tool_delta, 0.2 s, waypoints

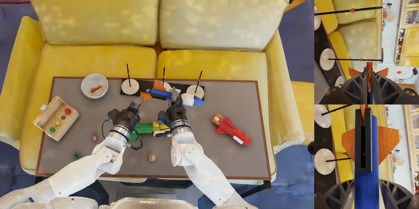R 85 1075 526, -13 27 95, 14 -95 29, 30. L -43 1054 497, 39 17 90, 12 -98 13, 3. Camera 1459, 2 91 41, 100 -2 0

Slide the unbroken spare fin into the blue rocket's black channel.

R500500500499501499470 L494500501499500499497
